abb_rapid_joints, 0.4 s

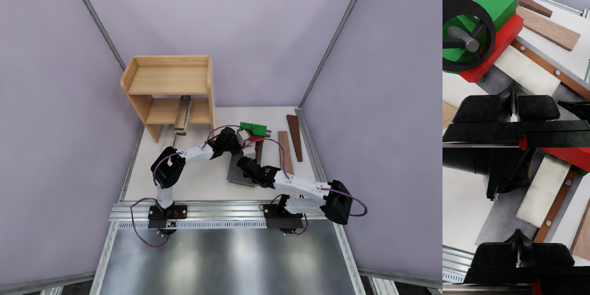R joints 58 65 39 -25 31 32, 208 -111 114, 74 18 -65, 24 -97 1, 0. L joints -47 109 73 3 17 9, 322 -105 114, 33 -78 -52, -91 -40 2, 0. Camera -180 11 964, 52 1 -85, -1 -100 -1
T_ROB_R: MoveAbsJ [57.5,64.8,39.0,-25.2,31.0,32.0], vmax, fine, tool0;
T_ROB_R: g_MoveTo 0.0;
T_ROB_L: MoveAbsJ [-47.3,109.2,72.6,3.1,17.2,9.1], vmax, fine, tool0;
T_ROB_L: g_MoveTo 0.0;

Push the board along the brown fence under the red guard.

T_ROB_R: MoveAbsJ [59.6,63.6,40.4,-29.7,30.7,34.6], vmax, fine, tool0;
T_ROB_L: MoveAbsJ [-47.2,108.3,72.3,2.6,17.3,9.3], vmax, fine, tool0;
